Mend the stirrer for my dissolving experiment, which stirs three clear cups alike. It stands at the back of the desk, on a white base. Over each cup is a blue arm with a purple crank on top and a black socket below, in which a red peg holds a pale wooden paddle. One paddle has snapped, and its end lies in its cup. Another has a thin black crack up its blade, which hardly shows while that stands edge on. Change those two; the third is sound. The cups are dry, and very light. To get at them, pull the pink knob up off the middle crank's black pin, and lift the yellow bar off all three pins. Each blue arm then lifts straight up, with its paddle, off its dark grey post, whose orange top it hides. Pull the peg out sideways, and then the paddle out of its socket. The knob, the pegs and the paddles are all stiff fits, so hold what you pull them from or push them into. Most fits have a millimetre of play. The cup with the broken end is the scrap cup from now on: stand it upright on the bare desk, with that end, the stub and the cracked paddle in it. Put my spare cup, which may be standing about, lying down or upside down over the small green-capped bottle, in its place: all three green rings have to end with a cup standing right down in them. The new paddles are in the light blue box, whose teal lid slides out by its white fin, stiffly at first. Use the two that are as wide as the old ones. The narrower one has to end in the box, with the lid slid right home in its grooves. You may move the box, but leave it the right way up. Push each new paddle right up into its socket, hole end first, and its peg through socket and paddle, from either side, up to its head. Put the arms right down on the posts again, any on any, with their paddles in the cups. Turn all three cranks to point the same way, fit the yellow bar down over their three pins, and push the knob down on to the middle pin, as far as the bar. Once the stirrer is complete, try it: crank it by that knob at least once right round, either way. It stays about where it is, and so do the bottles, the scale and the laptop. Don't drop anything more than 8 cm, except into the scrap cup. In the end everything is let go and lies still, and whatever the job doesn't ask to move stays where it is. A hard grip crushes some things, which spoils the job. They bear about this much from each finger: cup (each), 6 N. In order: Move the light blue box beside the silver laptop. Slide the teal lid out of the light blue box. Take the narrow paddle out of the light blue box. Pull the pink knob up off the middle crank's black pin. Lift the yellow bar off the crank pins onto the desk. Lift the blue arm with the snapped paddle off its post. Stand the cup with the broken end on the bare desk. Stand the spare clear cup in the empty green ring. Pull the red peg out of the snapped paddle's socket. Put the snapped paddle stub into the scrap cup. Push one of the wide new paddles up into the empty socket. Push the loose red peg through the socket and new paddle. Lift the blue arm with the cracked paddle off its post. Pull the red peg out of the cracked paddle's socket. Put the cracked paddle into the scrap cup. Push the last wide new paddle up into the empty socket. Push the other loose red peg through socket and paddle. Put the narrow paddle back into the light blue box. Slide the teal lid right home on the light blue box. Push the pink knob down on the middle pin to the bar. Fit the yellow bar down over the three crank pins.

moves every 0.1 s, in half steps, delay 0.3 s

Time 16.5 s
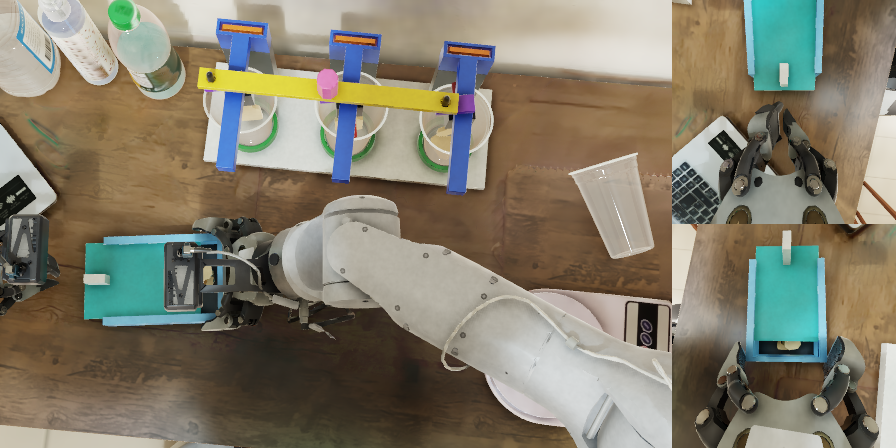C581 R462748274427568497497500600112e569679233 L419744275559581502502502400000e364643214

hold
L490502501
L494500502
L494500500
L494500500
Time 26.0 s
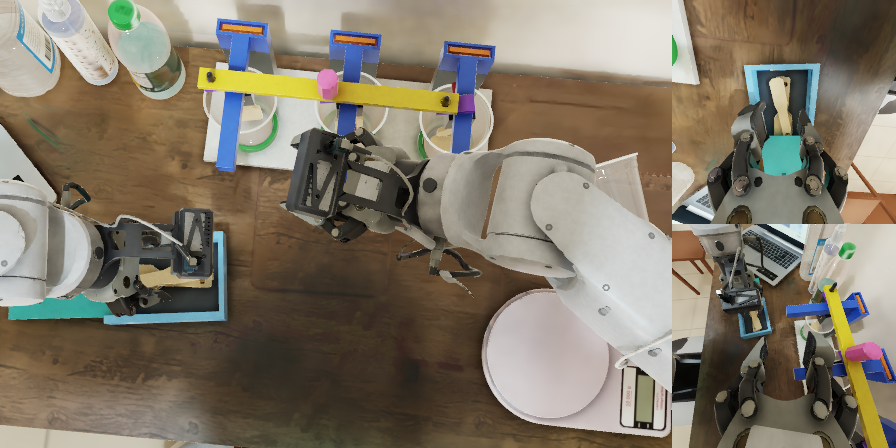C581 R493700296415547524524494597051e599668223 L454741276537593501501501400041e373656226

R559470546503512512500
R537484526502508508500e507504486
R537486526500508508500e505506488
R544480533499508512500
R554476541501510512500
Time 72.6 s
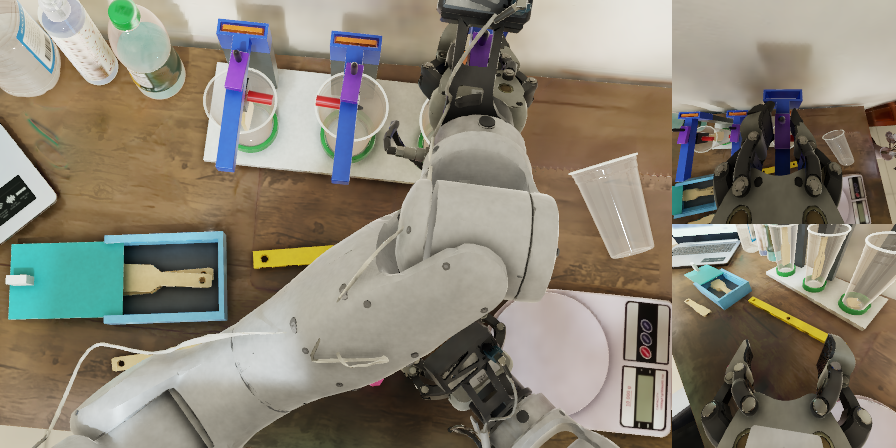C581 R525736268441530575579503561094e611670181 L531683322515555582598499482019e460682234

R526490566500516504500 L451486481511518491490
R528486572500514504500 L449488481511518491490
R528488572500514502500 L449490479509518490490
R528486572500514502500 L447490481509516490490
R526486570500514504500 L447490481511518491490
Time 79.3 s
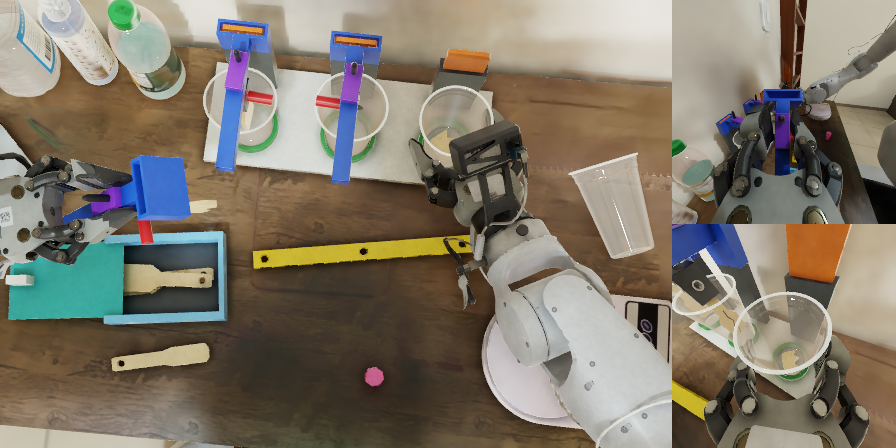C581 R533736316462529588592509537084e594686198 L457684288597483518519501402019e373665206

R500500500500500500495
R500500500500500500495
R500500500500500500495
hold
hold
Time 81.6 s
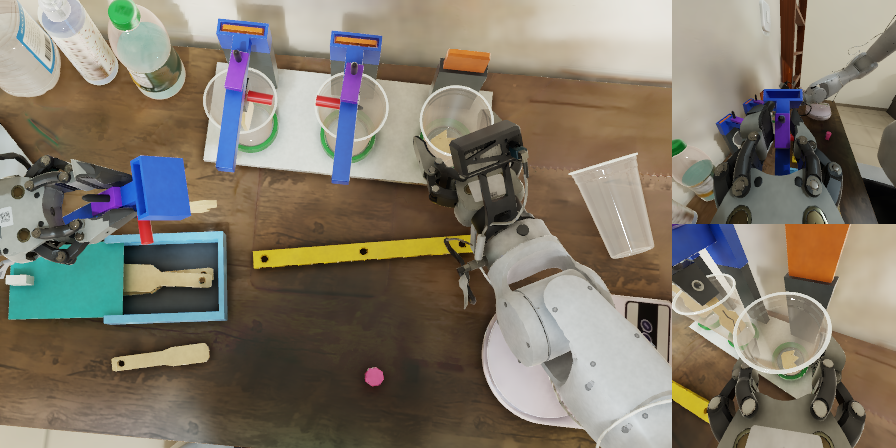C581 R533736316462529588592509537073e595686198 L457684288597483518519501402019e373665206

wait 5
R498472498
R496442496
R482454473502492500500
R469482450502484500500
R465504442500482500500
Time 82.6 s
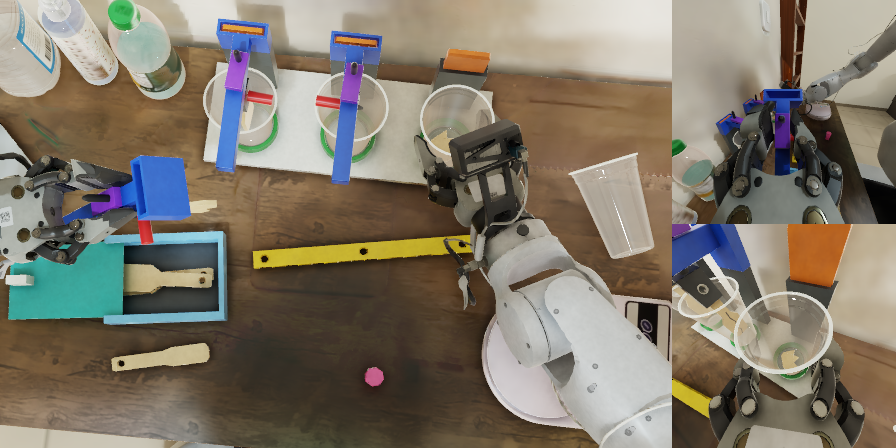C581 R533731315462530588592509537072e596685197 L457684288597483518519501402019e373665206

R465506442498482500500
R463506440498482500500
R464506438500482500500e508498472
R462506436500482500500e506498470
R462504438498482500500
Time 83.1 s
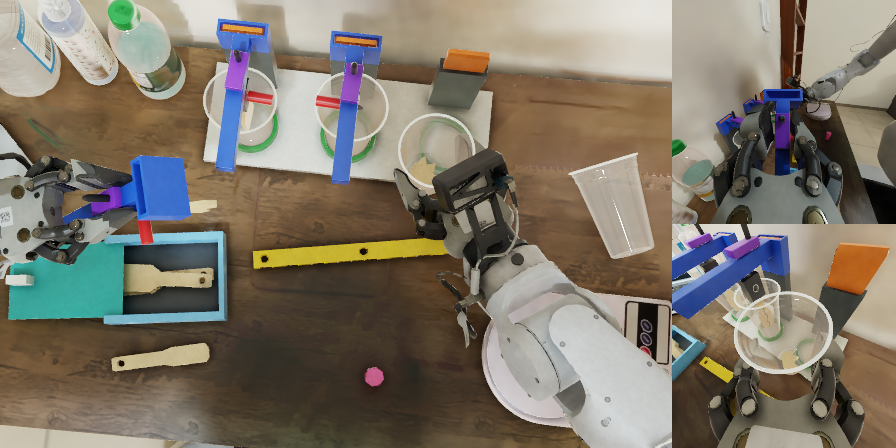C581 R524729302449529581586509551072e601682193 L457684288597483518519501402019e373665206

R463504440500482500500
R464506438500482500500
R462506436498480500500
R462504438498480500500
R464504438500482500500
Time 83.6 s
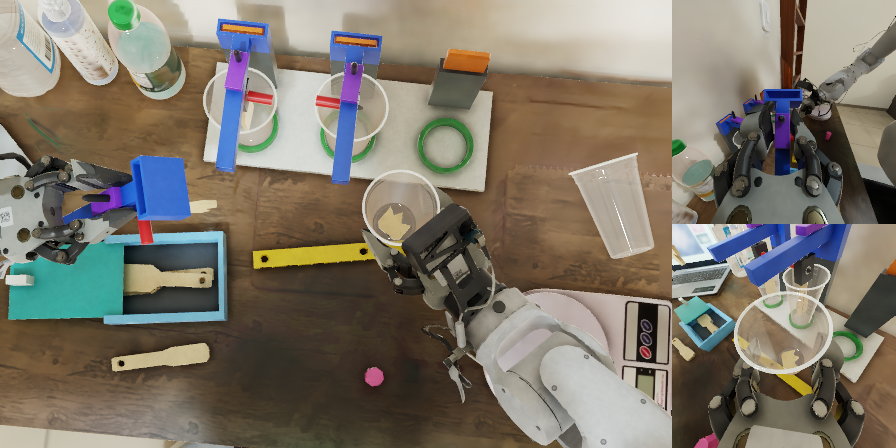C581 R515729287437529572576509564072e603680188 L457684288597483518519501402019e373665206

R462504436500482500500e499502480
R462506438500482500500e497504480
R461504440498482500500
R460502438498482502500
R462502438500482500500
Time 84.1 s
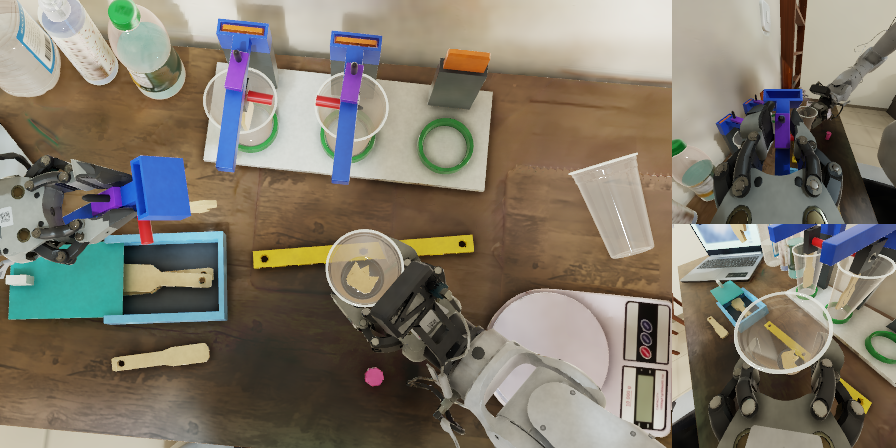C581 R505730272425529560564508576072e604679185 L457684288597483518519501402019e373665206

R463506440500482500500
R467506446500484500500
R473506454498488500500
R478502467498490502500
R485512479500494502500
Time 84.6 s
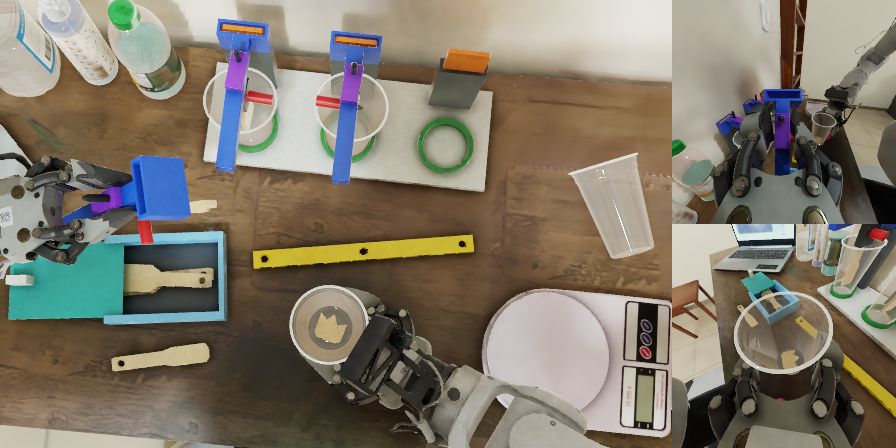C581 R496731258417529548552508585072e604679183 L457684288597483518519501402019e373665206

R491520487
R493522488498496500500
R494512492
R498508498e492508492
R500510500e490508491
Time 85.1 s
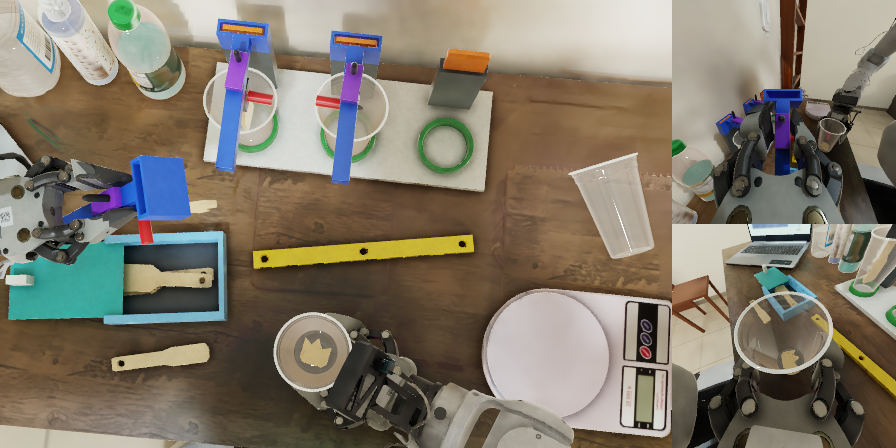C581 R492734252414529543547509588072e603680183 L457684288597483518519501402019e373665206

R500514500
R500512500
R498512500
R498512498
R498508498
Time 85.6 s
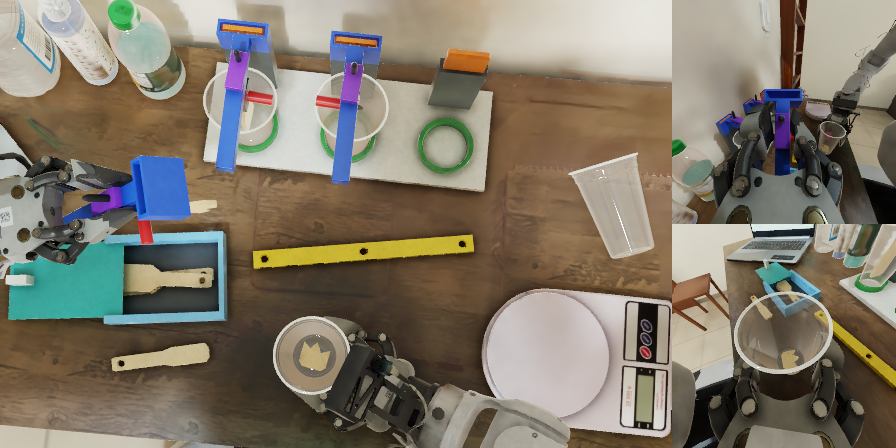C581 R492737252414529542547509588072e602682182 L457684288597483518519501402019e373665206

R498502498
R498500498500500500529
R498500498500500500529
R498500498500500500518
hold
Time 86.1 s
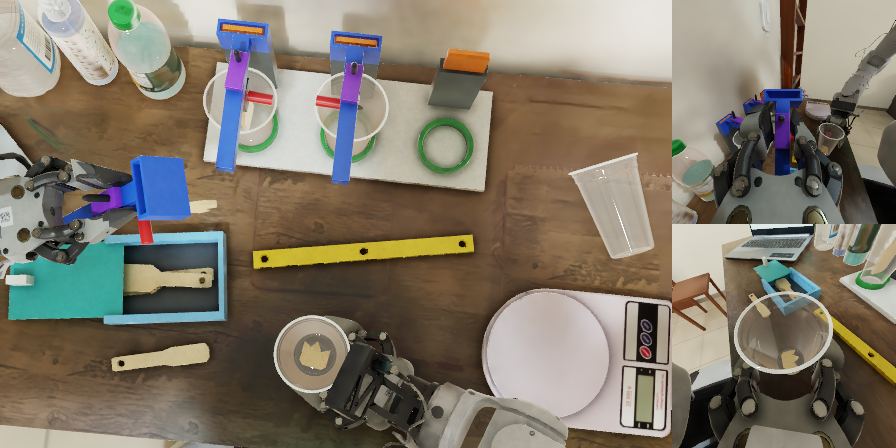C581 R493738253414529542547509588082e601682182 L457684288597483518519501402019e373665206

hold
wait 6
R525488487
R550476475
R545484481
R549486485498502496495
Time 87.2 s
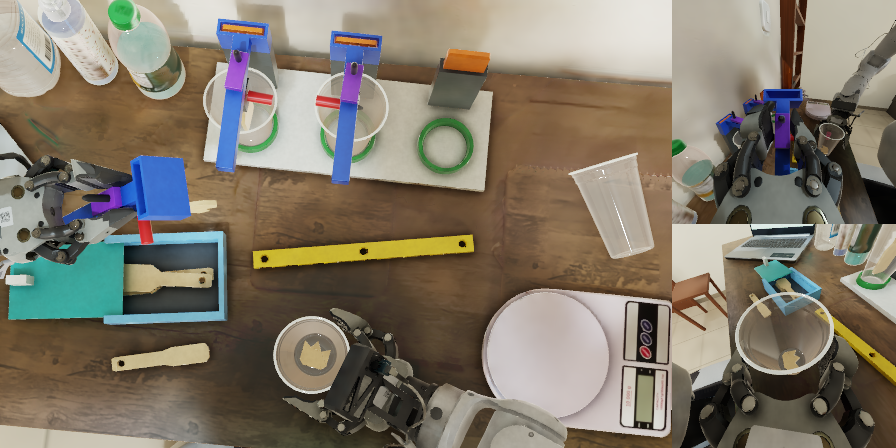C581 R493737251414528542546509588100e603680181 L457684288597483518519501402019e373665206

R561478486496504496495
R545488491
R545498511491506489500
R556498527481512485500
R545494527489510489500
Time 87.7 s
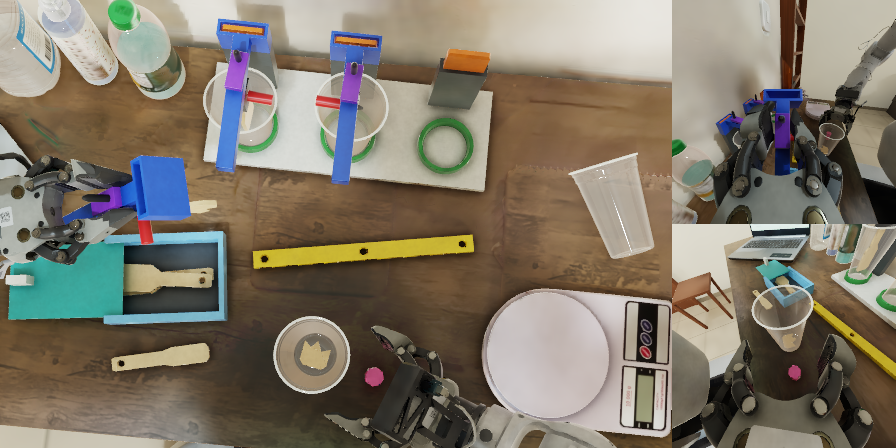C581 R506732247415531543548510587096e611671178 L457684288597483518519501402019e373665206

R542494529491508487500
R556500535481512483500
R546494535489510487500
R544494535489510487500e506488500
R556500537481514483500e506488502
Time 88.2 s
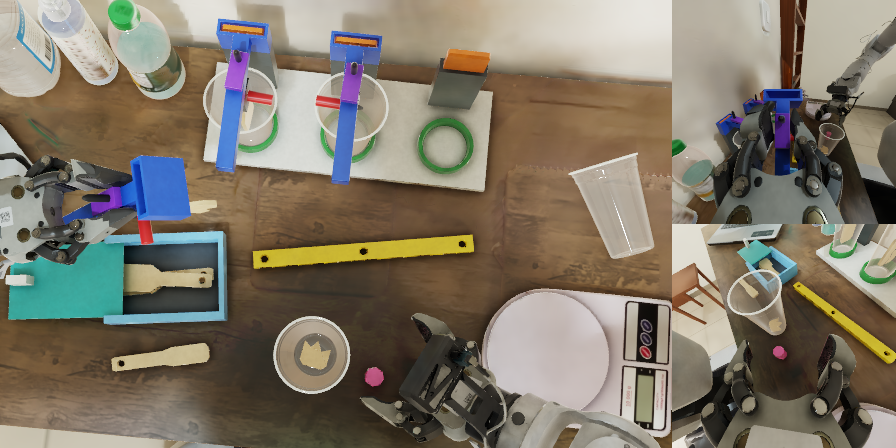C581 R518733253425549544558517579096e615664178 L457684288597483518519501402019e373665206

R544496533489512487500
R542494533489510487500
R556496537481514483500
R544492537489510487500
R542492535489510487500
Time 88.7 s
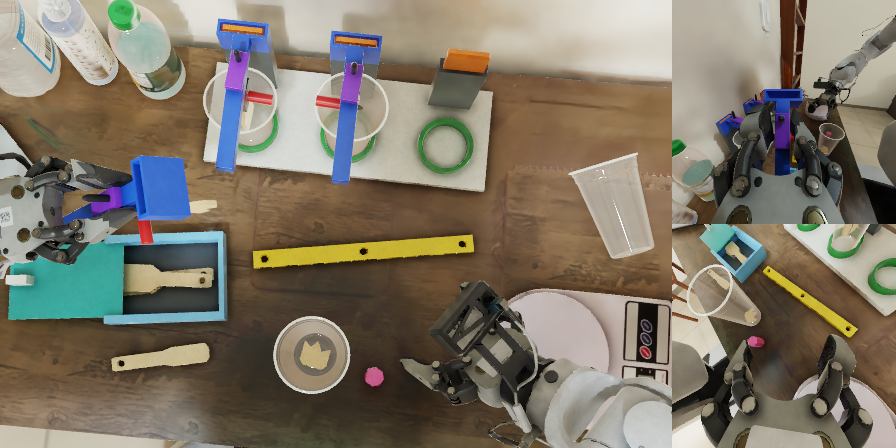C581 R529734259436564543568520571096e617661180 L457684288597483518519501402019e373665206

R556498539481514483500
R542492539491510489500
R542490539491510489500
R556498537481514483500
R542492539489512487500
